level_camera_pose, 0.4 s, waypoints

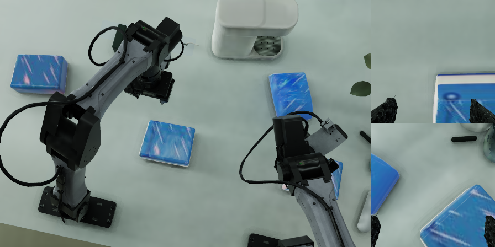R 316 935 151, 55 77 33, 59 -8 -80, 94. L -92 967 288, -5 98 -20, 97 0 -24, 66. Camera 1072, 0 98 22, 100 0 0
R579734288555577533559492420094 L477742322495598480597500476066

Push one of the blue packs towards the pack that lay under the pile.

R585736278533591525536513407094
